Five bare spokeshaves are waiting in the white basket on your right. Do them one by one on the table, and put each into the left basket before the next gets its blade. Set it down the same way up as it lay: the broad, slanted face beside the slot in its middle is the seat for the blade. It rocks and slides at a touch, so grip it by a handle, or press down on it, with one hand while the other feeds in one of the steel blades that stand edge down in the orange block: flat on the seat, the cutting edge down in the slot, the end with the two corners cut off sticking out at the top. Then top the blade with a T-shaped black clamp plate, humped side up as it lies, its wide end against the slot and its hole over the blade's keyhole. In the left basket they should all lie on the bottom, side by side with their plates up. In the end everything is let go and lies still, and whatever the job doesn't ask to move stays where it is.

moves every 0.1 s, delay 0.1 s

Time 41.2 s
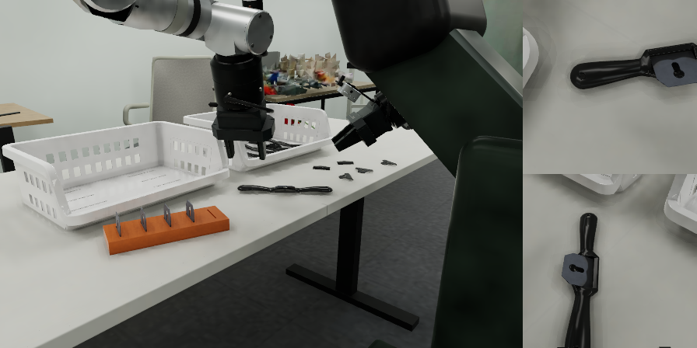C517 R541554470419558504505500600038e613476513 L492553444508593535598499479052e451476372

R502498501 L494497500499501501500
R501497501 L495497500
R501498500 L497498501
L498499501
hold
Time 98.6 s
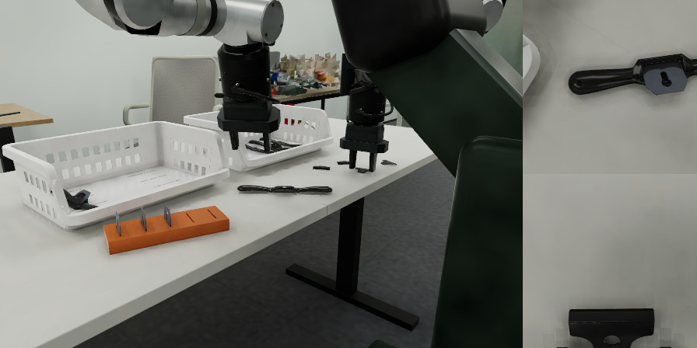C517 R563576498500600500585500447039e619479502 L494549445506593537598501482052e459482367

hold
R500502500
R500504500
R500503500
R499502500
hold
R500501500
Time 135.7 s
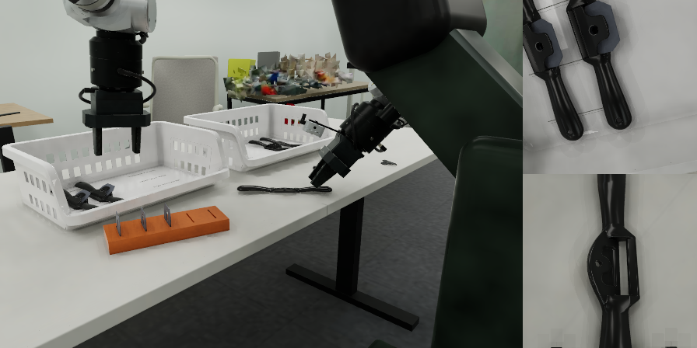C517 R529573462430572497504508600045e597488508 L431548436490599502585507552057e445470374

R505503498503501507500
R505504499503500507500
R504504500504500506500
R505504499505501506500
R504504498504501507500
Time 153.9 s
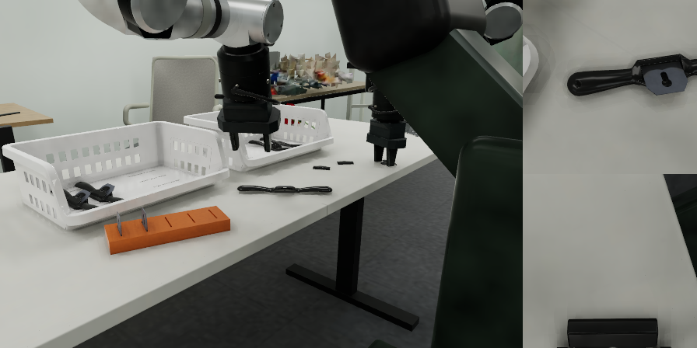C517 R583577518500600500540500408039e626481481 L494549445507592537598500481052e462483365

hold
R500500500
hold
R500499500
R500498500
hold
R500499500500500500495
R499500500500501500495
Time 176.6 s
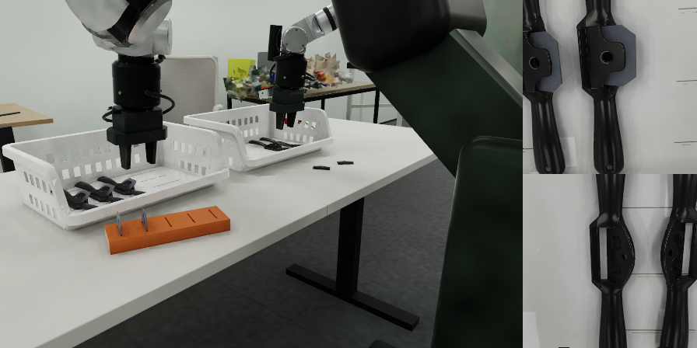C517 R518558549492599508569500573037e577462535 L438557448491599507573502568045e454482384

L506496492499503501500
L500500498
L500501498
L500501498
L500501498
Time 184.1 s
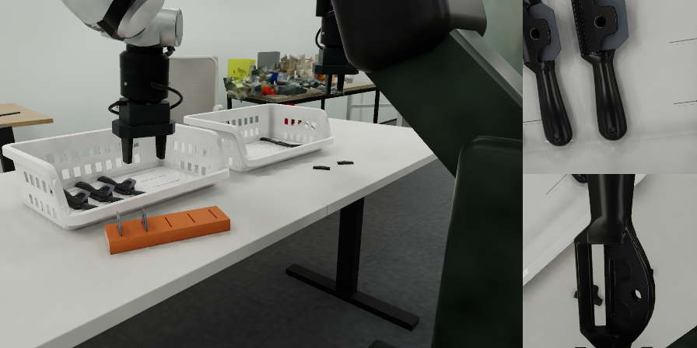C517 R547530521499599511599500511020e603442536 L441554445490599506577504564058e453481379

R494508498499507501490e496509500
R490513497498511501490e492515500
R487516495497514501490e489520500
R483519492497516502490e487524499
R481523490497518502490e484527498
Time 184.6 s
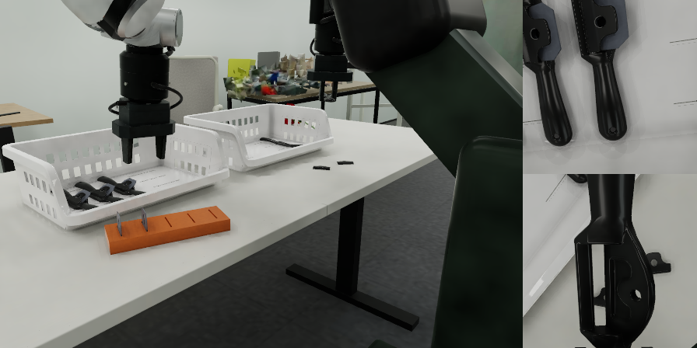C517 R543536520499600509600502492020e599448536 L441554445490599506577504564058e453481379

R479525487496520501490e480530496
R477527484496522500490e477531494
R474528480496523500490e474533492
R473529476496523500490e472533489
R473529473496524500490e471532486
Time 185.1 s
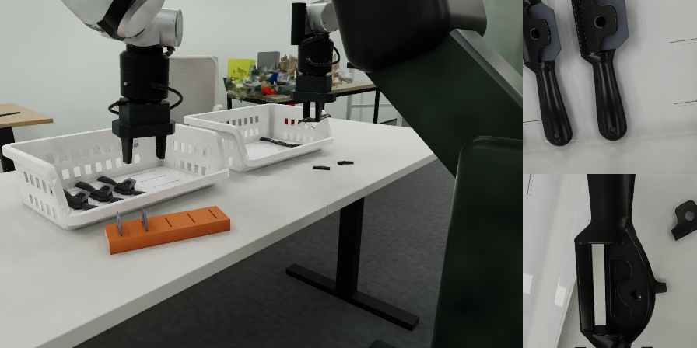C517 R531549514500600504588502453020e588463533 L441554445490599506577504564058e453481379

R473529469496524499490e469531484
R473528466497524498490e467530481
R473526463497524497490e466529478
R474524460498523497490e466526475
R475522459499522497490e466523474
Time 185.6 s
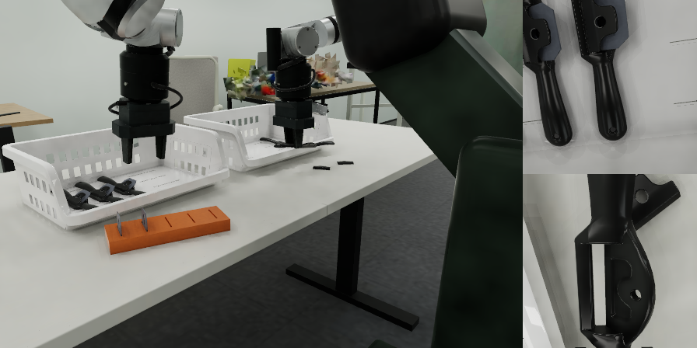C517 R518563499504600499557497418020e573478524 L441554445490599506577504564058e453481379

R477519457499520497490e467520472
R479516458500519497490e469517471
R481513459501518498490e471514471
R482511460501517498490e473511471
R485509462501515498490e475509472
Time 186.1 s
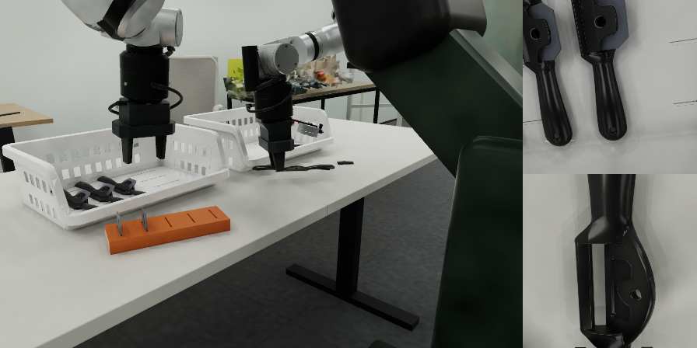C517 R507572479508600498519496402020e557487510 L441554445490599506577504564058e453481379

R487506466502513498490e478506474
R489504470502511498490e481504476
R490503474501509499490e484503479
R493502478501507499490e488502483
R495501484501505500490e491501487
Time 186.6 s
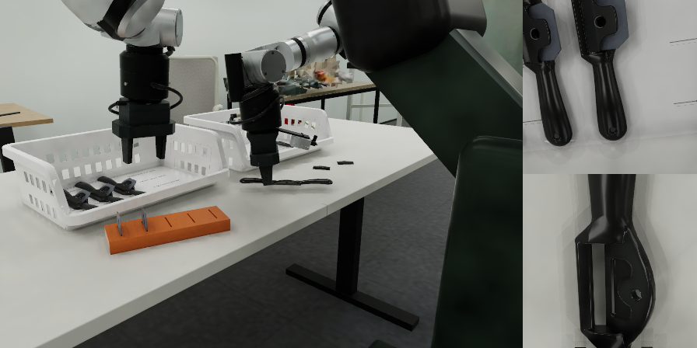C517 R502574466510599499499499400020e548489499 L441554445490599506577504564058e453481379

R497500490501503500490e495501492
R499500495e498500497
R501500498
hold
hold
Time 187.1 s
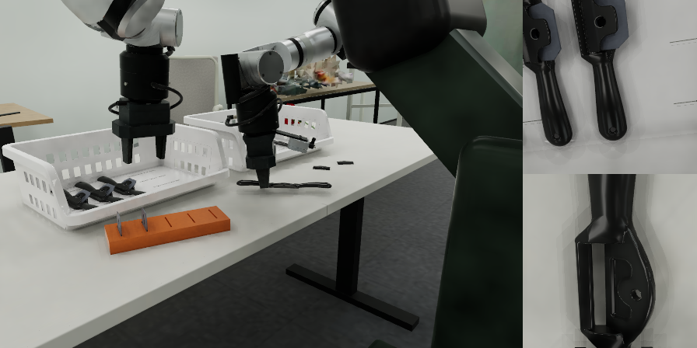C517 R501574463510599500495500400020e546489496 L441554445490599506577504564058e453481379

R501500498
R501500498
R501502499
R500504499
R500505498
R501505498
R501505498
R501503499
R500501498
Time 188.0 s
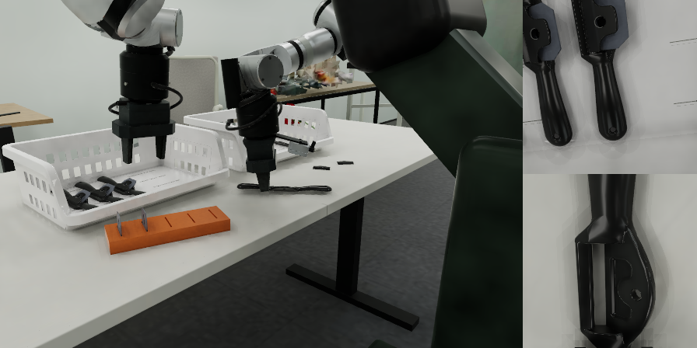C517 R501576463511599500495500400020e546489496 L441554445490599506577504564058e453481379

Re497497502
Re497497502
hold
hold
hold
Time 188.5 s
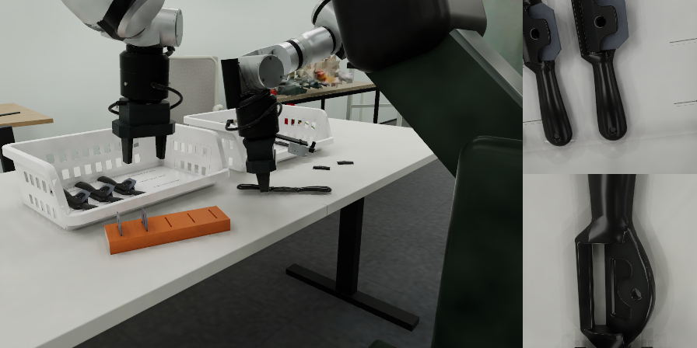C517 R501576463511599500495500400020e545489496 L441554445490599506577504564058e453481379

hold
R500500500500500500526
R500500500500500500526
R500499500500500500521
hold
R500490500500494505500
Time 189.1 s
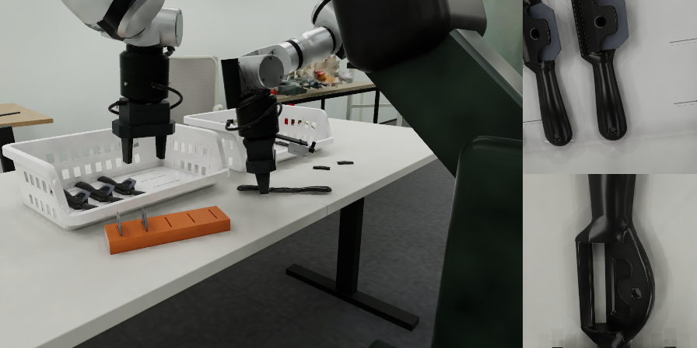C517 R501576463510599499495500400044e546489498 L441554445490599506577504564058e453481379

R500481500499487509500
R511479501499484511500
R520481502500484512500
R522490501500489508500e520495524
R519497501500494504500e514496515
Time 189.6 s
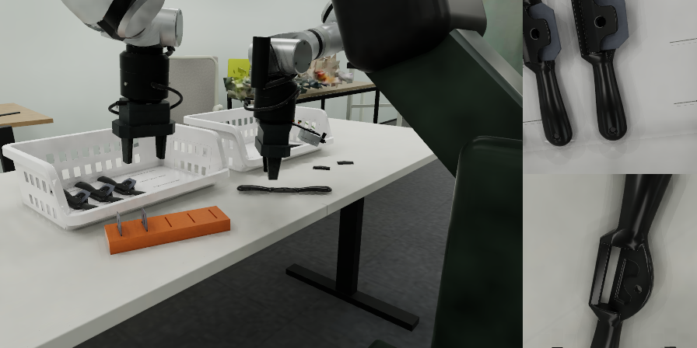C517 R505568462494600499517500402044e553487507 L441554445490599506577504564058e453481379

R515499501500495504500
R515499499500495504500
R517500499500495503500
R516500499500495503500
R513500500500497502500
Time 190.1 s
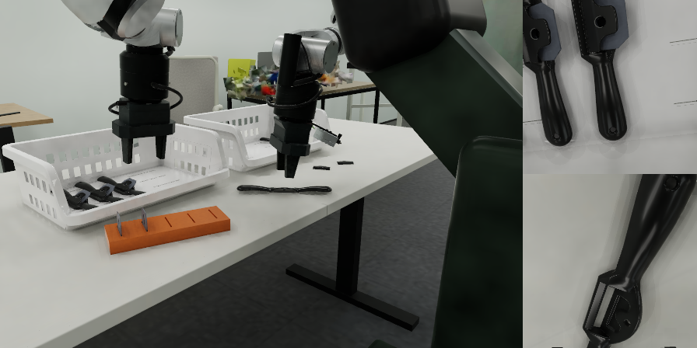C517 R512567462487599498527502404044e560486512 L441554445490599506577504564058e453481379

R513501499500497502500
R514502498499496503500
R516503498499495503500
R516503500500495503500
R516503499500495504500
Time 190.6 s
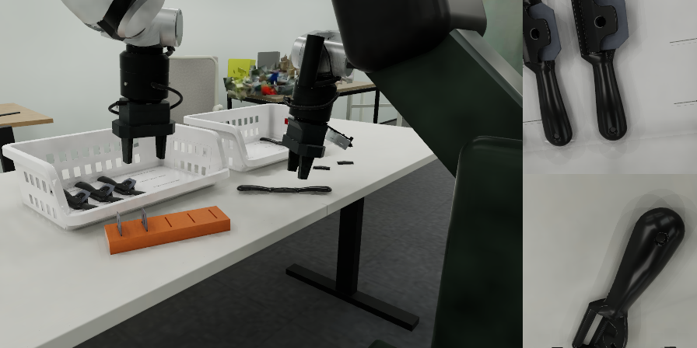C517 R519568462482598496533503406044e566486515 L441554445490599506577504564058e453481379

R515503499500495503500
R514503499500496502500
R508502499505476503500
R504501499509457502500
R498499501512450503500
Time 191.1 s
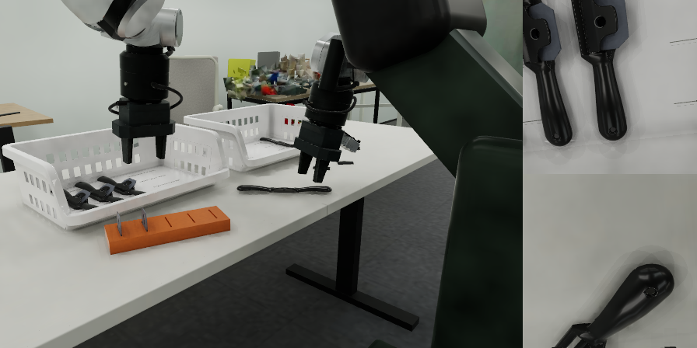C517 R526569461479598495565510424044e567483518 L441554445490599506577504564058e453481379

R496498501512449504500e476488505
R497499500512449503500e481490503
R498499499511451503500
R498499499511450503500
R498499501512449503500
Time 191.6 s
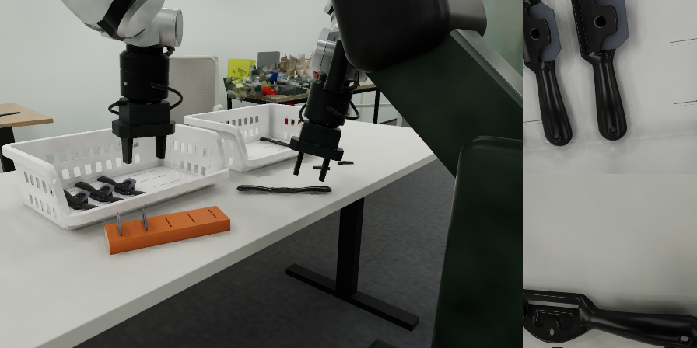C517 R526569461478597495597522510044e554477520 L441554445490599506577504564058e453481379

R497499500512449503500e479489498
R497499500512449503500e490495498
R499500499511451503500
R499500499511451503500
R499500500511451503500
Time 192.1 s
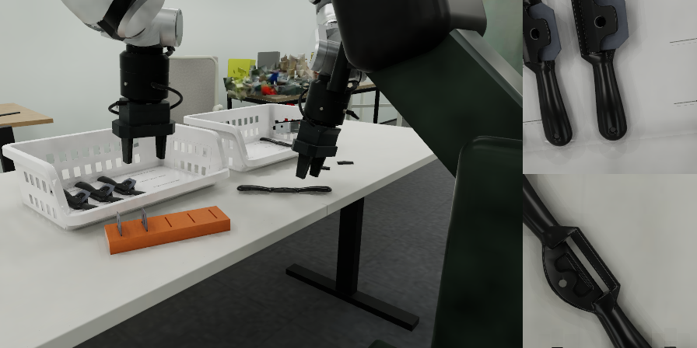C517 R525569462477597495554516583044e547473519 L441554445490599506577504564058e453481379

R499500500511451502500
R502500499505473508500
R503501498497495515500e545517510
R511503499495502515500e558521509
R513505500496503514500
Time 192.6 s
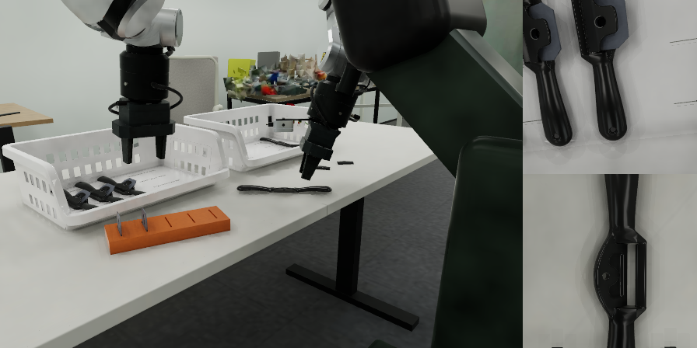C517 R525569462461592491503511599044e557477521 L441554445490599506577504564058e453481379

R511505499498503514500
R511506500500503513500
R509505500500502508500e542512492
R508506500501501507500e542511490
R506505501502503508500
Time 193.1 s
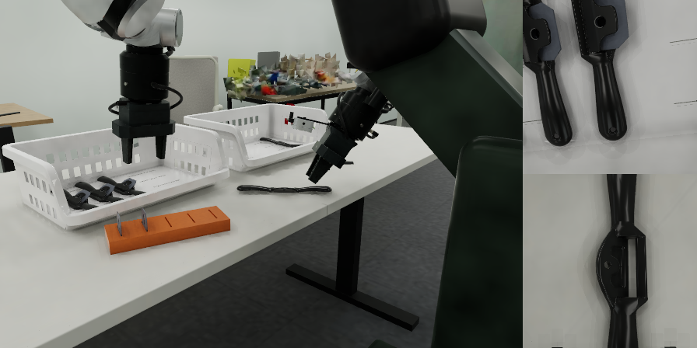C517 R527570462441580492503513599044e577484519 L441554445490599506577504564058e453481379

R508506499502502507500
R504504499502501506500
R503503499502501506500e529507485
R503503499503501507500e533507482
R508506501503502506500
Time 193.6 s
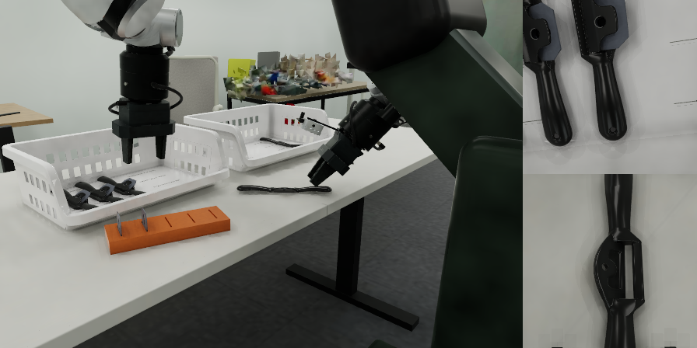C517 R528572462432573495503509600044e588487514 L441554445490599506577504564058e453481379

R507505500503501506500
R503503499502501505500
R502503499503501505500e517504485
R502503499504500506500e518505483
R505505498503501505500
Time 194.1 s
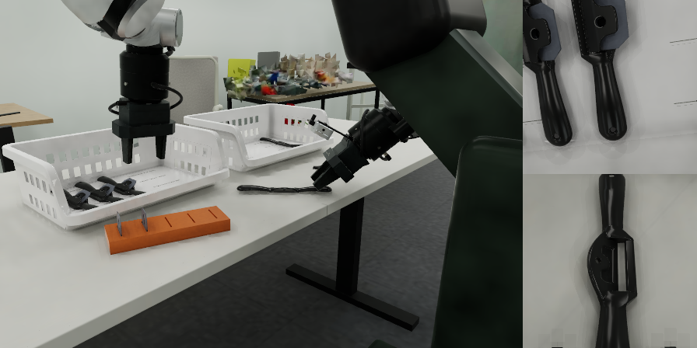C517 R530574462424564501504503600044e596490507 L441554445490599506577504564058e453481379

R504504498503501506500
R502503499503500507500
R503503498502500503500
R502501498e506501494
Re506500496
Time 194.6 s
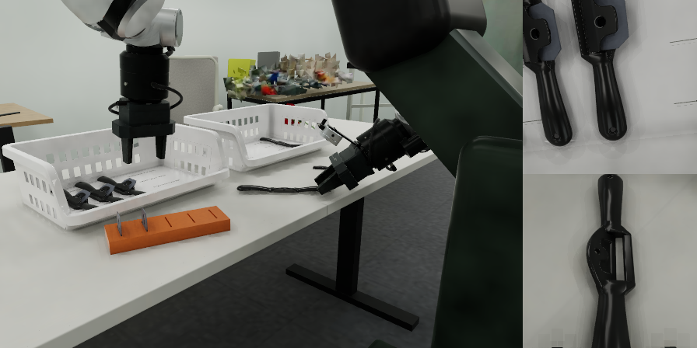C517 R531575462419559504504500600044e598491502 L441554445490599506577504564058e453481379

hold
hold
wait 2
L500500500499503500500e499499501
L502501498498510502500e497497502
L505502496496519504500e493493501
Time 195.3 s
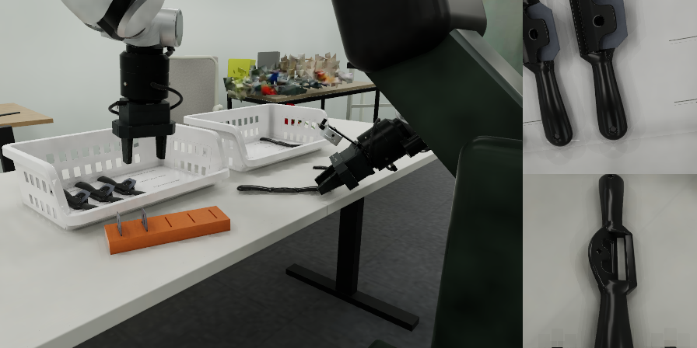C517 R531575462419559504505500600044e599491501 L441554444489599506579505561058e452480379

L507503493494528506500e490490502
L508504489492535507500e488487502
L509505483489540507500e487485501
L508506477487543507500e486483501
L507506471486545506500e486481499
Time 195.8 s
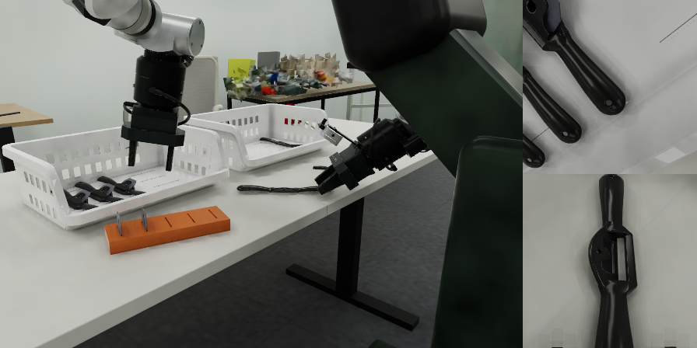C517 R531575462419559504505500600044e600491501 L445557438481598500598519505058e448474379

L507506464485545505500e486479497
L506505459484543503500e487479496
L504503456483540501500e489479496
L502501456484535500500e490480496
L502500459485530500500e492482496
